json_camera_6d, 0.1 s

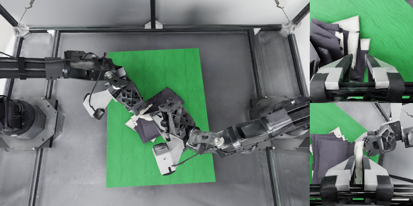R -4 43 593, -67 -23 70, -26 -82 -52, 11. L -65 11 707, 27 46 85, -60 -61 52, 24. Camera 799, 0 -29 -96
{"right": {"position": [-0.004, 0.043, 0.593], "rotation": [-0.694, 0.528, -0.489, -0.256, -0.816, -0.518], "gripper": 0.011}, "left": {"position": [-0.065, 0.011, 0.707], "rotation": [-0.753, 0.649, -0.110, -0.600, -0.609, 0.518], "gripper": 0.024}}

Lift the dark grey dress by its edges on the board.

{"right": {"position": [-0.004, 0.043, 0.593], "rotation": [-0.694, 0.529, -0.489, -0.256, -0.816, -0.519], "gripper": 0.000}, "left": {"position": [-0.065, 0.016, 0.705], "rotation": [-0.760, 0.642, -0.107, -0.591, -0.613, 0.524], "gripper": 0.023}}
